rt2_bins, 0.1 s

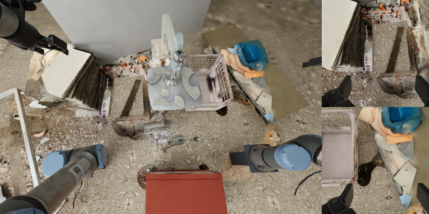R 375 -616 687, 45 -2 -89, 0 -100 3, 87. L 407 476 747, 36 2 -93, -1 -100 -2, 88. Camera 1 74 1143, 38 -2 -92, -3 -100 1

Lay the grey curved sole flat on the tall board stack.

0 128 128 128 128 128 128 2 127 106 133 132 126 128 0
